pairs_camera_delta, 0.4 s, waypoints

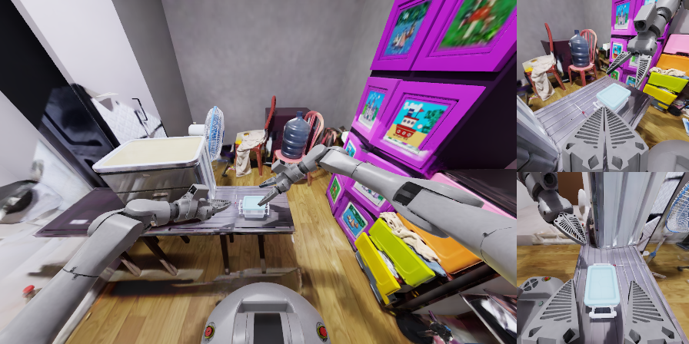R 11 115 732, -73 54 42, 5 -58 81, 118. L -140 149 682, 60 7 80, 71 41 -57, 0. Base. Camera 658, -1 -81 -58

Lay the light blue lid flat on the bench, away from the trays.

R: position x=-2 y=+5 z=+0 rotation rx=+0.0 ry=-0.2 rz=-0.9 grip=+1 | L: position x=+0 y=+0 z=+0
